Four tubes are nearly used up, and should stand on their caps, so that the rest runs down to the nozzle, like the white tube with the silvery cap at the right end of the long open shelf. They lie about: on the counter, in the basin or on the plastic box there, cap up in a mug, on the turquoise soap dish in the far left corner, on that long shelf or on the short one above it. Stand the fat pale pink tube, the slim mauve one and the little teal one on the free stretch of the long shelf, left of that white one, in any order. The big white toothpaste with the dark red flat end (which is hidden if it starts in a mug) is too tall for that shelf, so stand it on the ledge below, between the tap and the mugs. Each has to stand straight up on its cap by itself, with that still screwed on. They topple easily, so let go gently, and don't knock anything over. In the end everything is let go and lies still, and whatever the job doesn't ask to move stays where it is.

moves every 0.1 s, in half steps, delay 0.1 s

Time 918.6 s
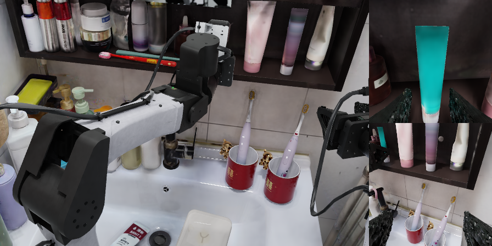C536 R572583379478509597598499522072 L522581433525501597597501475041

L489494416503510498500
L492494423503510498500
L498500451502506499500
L503510470
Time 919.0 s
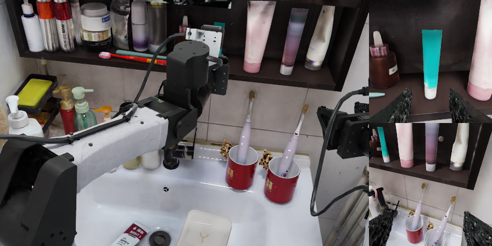C536 R572583379478509597598499522072 L519579421528498596596500472041

L508514484
L507516487
L507512487
L507512487
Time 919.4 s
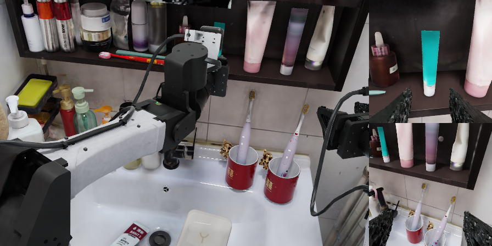C536 R572583379478509597598499522072 L519579420529498596596500471041

L504508489
L500502493
L498496494
L498498497
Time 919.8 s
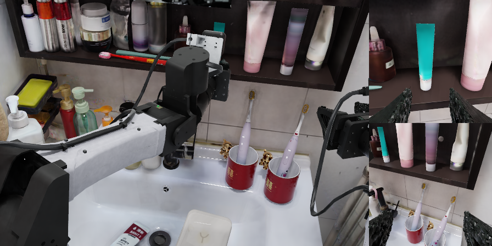C536 R572583379478509597598499522072 L520580419530499595595500470041

hold
hold
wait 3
L491530494493498510500
L482556486485496519500
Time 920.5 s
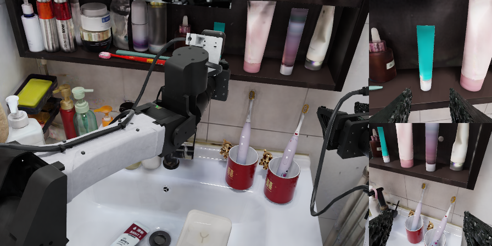C536 R572583379478509597598499522072 L519580418530498595595500470041

L465608481469494539500
L453646478457492553500
L442680476449490564500
L433702475442492572500
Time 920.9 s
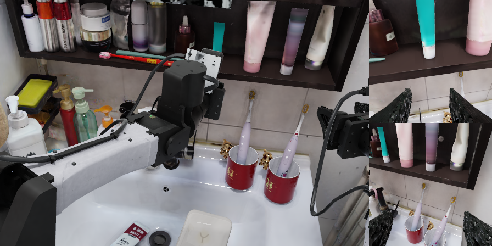C536 R572583379478509597598499522072 L516594414529515595595511469041

L424706473437492573507
L417702467437492573507
L418694462438492570507
L417696457435494570500
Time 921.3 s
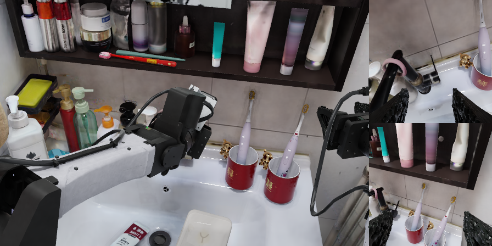C536 R572583379478509597598499522072 L507622410517548586588532465048

L410692448433494567505
L402682441431494565500
L395668432429496562500
L391660427428496560500
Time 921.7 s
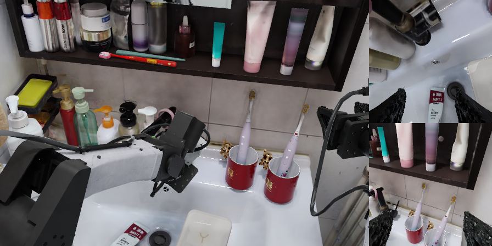C536 R572583379478509597598499522072 L497649403498575567577543454053

L386654423423494554506
L384648420419492549506
L387630428422488537500
L396612433427486526500
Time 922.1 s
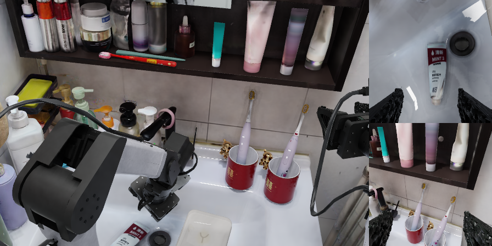C536 R572583379478509597598499522072 L484669396479589541570543443058

L416584449438486514500
L433564465448486507500
L447548480457486503500
L454546482461486502500
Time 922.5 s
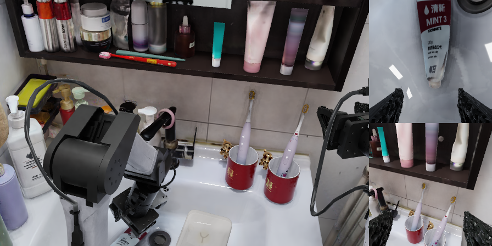C536 R572583379478509597598499522072 L469685390467594510572532439058

L461548475461488502500
L467550470462490503500
L479534469468494501500
L486518468474496502500
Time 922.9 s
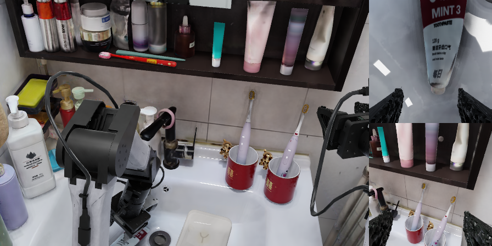C536 R572583379478509597598499522072 L464691391466594499576527441058

L491506472478498501500
L491504472480498500500
L491506472480498500500
L490506470478498501500
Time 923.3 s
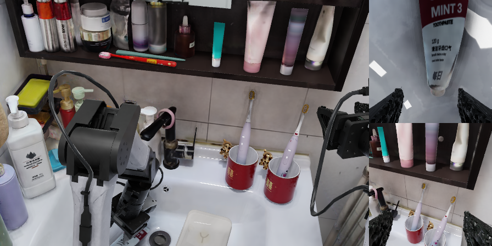C536 R572583379478509597598499522072 L463693391466594497577525441058

L491506472481498502500
L492502473484500502500
L496500478488500501500
L497498487493500500500
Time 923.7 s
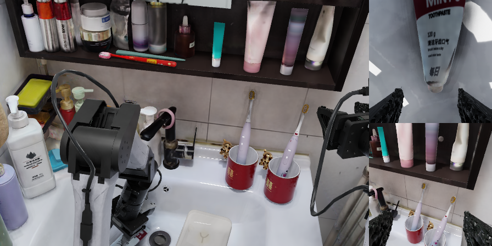C536 R572583379478509597598499522072 L462694388466594490577522440058

L498500494
hold
hold
hold
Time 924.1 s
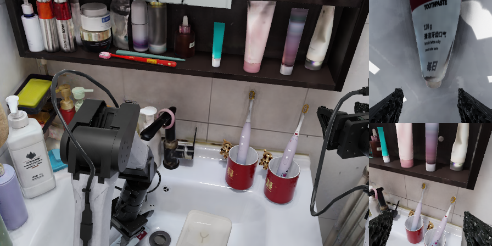C536 R572583379478509597598499522072 L462694387466593488577520439058

hold
L498524504494498499500
L494548505489494498500
L488562497483492501500
L482562489481492502500
L484548489487492503500
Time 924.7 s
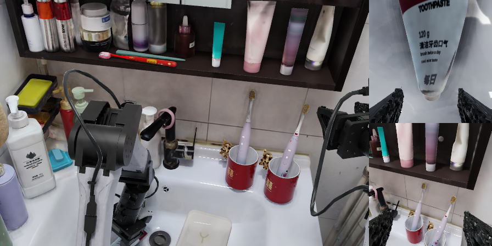C536 R572583379478509597598499522072 L460701386466592479579515440058

L487540493490494500500
L492522496
L498512501
L501504504503500500495
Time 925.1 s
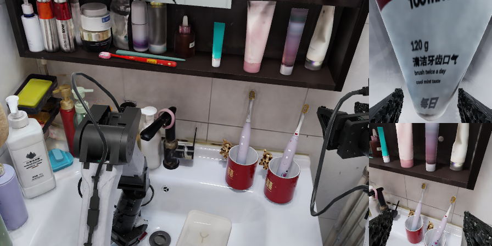C536 R572583379478509597598499522072 L458707384466590472580512442058

L502502506503500500495
L502502503503500500490
L502502503503500500490
L501504502503500500490
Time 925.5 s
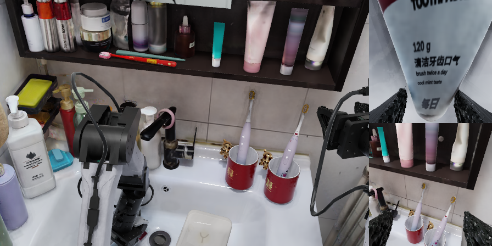C536 R572583379478509597598499522072 L458707384466590472581512442049

L501504502503500500490
L501502502503500500490
L501502502501500502490
L500502500500500500490
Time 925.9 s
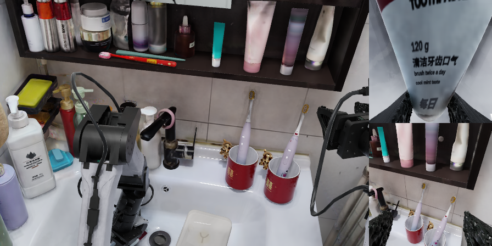C536 R572583379478509597598499522072 L458707385466590472581512442036

L500502500500500500490
L500502500500500500490
L500502500500500500495
L499502498500500500495
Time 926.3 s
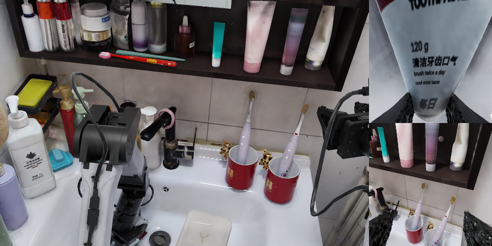C536 R572583379478509597598499522072 L458707385466590472581512442033

L498478494500500500495
L500454490503500500505
L504440489508500501500
L510424490514502499500
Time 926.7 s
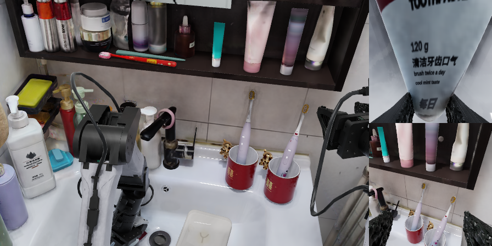C536 R572583379478509597598499522072 L458706384467590472581512442033

L524424509532504496500
L539430521545504496500
L556438543561502491500
L568442569575500486500
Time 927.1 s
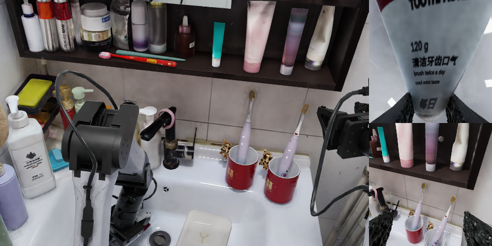C536 R572583379478509597598499522072 L461697383467593486579519441033

L576438583581498478500
L583432593587496472500
L584428590581496468500
L584426587577496466500
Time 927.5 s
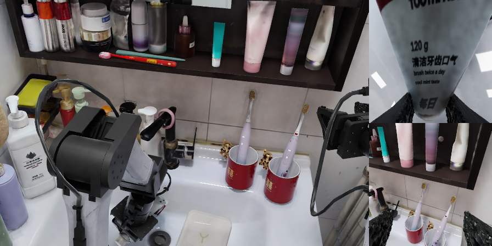C536 R572583379478509597598499522072 L470692389473595514579530446033

L582422588575496463500
L585416591577496459500
L590402598580496454500
L598388602583496447500
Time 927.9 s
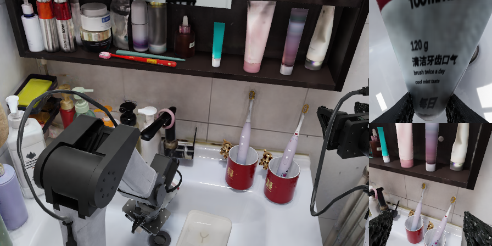C536 R572583379478509597598499522072 L481685397487589544583535456033

L601378599582498443500
L602372594581498441500
L596376583576500442500
L591378576569502442500
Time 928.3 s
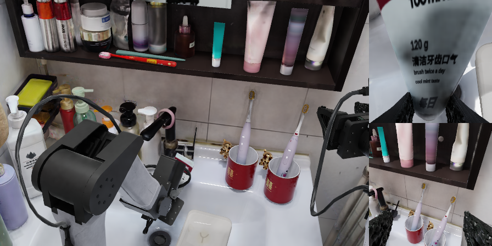C536 R572583379478509597598499522072 L493678406502574567589530464033

L581390569562502446500
L573402563554502452500
L566412553547504456500
L561414547544504459500
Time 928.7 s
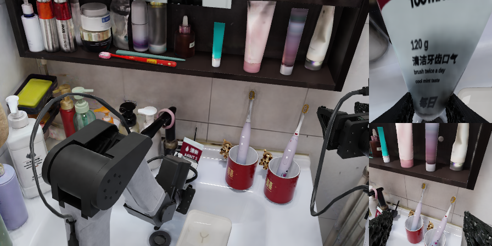C536 R572583379478509597598499522072 L502671413514559580592521468033

L558412546544504459500
L558410546543504457500
L555410546541504458500
L556410548541504461500
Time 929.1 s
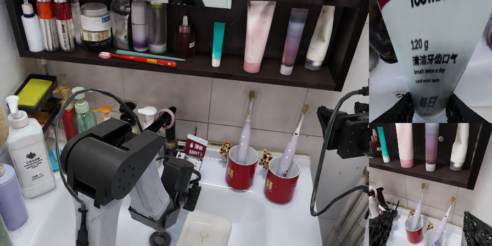C536 R572583379478509597598499522072 L508670417521549585594514469033

L556410550541504461500
L557412552541506461500
L553414550538506464500
L550416545537506467500
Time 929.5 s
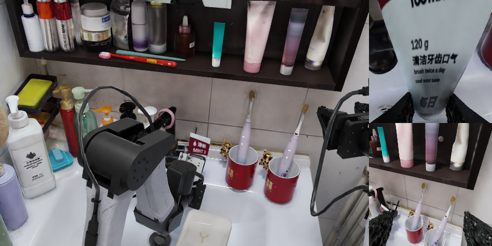C536 R572583379478509597598499522072 L512670420525542587595508469033

L542414538534504469500
L534414532532504473500
L529416525529502475500
L528418524529502478500
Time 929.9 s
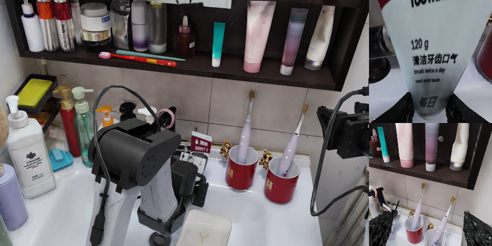C536 R572583379478509597598499522072 L514670422528538588595505468033

L525422523525502481500
L524424522525502481500
L520430520522502483500
L515442513519502485500
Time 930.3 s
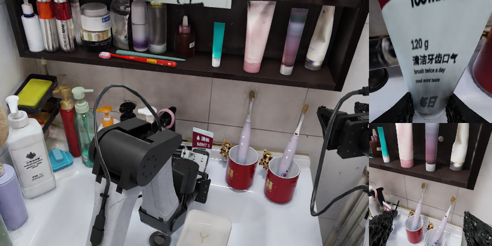C536 R572583379478509597598499522072 L516666424529532590595503468033

L509456508514502489500
L506468505510502493500
L502476503506500495500
L501484502
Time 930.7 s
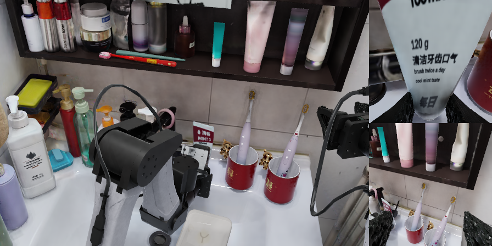C536 R572583379478509597598499522072 L518662425531526591595501467033

L500488500
L500490500
L498494501
hold
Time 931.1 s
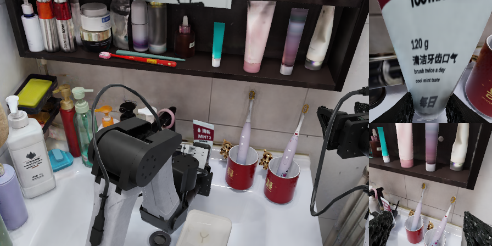C536 R572583379478509597598499522072 L518660426532524592594500467033

hold
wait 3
L509516516496500501500
L520530530493500500500
L529548541490500503500
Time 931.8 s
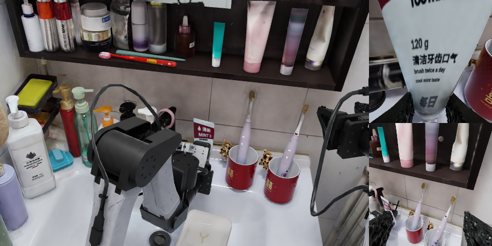C536 R572583379478509597598499522072 L519658427532521592594499467033

L528586539483500508500
L516606521478500511500
L509604508478500514500
L500586497481500512500
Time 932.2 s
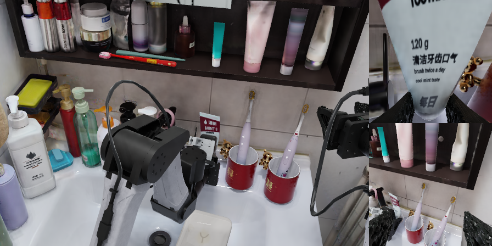C536 R572583379478509597598499522072 L523660434532521592595498467033

L499572496483500511500
L498570494484500509500
L498572494483500511500
L497570492484500509500
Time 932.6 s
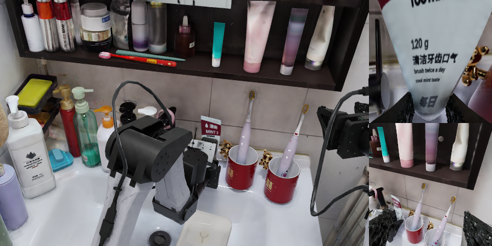C536 R572583379478509597598499522072 L524663435532522592594498467033

L496564491484500509500
L497556490486500508514
L497552490486500508500
L497550490486500508508
